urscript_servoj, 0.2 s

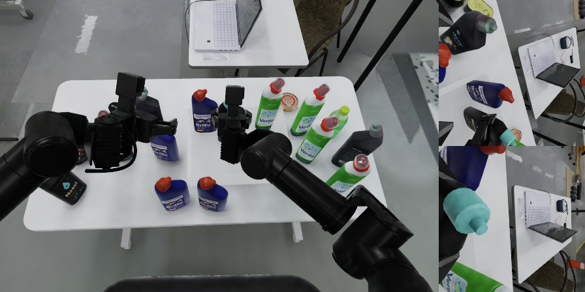R joints -43 -18 58 -77 -71 21 -53, 638 -71 157, 83 -5 -56, -6 -100 0, 82. L joints -45 49 -47 -112 93 48 45, 550 133 269, 71 -28 -64, -36 -93 1, 107. Camera 146 -7 851, 47 -3 -88, -2 -100 2
servoj([-0.7446, -0.3167, 1.0088, -1.3383, -1.2374, 0.3677, -0.9258]) # right
rq_move(59) # right
servoj([-0.7889, 0.8535, -0.8167, -1.9538, 1.6179, 0.8357, 0.7808]) # left
rq_move(0) # left

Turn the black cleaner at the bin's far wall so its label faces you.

servoj([-0.7688, -0.3441, 1.0098, -1.3314, -1.2357, 0.3781, -0.8724]) # right
rq_move(157) # right
rq_move(1) # left
